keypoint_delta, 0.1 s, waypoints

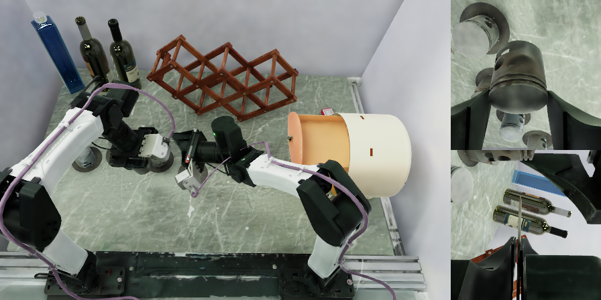R -107 757 493, -92 31 22, -32 -95 -1, 2. L -217 785 448, 31 95 5, -18 11 -98, 57. Camera 944, 4 85 52, 100 -4 0

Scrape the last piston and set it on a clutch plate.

R493485501495488501498496500 L515482511516494551501499470
